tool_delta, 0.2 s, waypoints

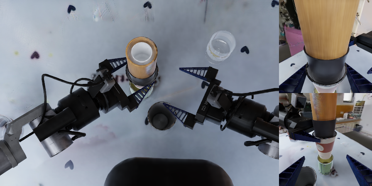R 92 961 235, -90 13 43, 43 -1 90, 103. L 7 944 274, 82 11 56, 57 -2 -82, 82. Camera 1145, 0 98 22, 100 0 0

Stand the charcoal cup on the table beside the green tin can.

R501499501500501500501 L498500500500500500484
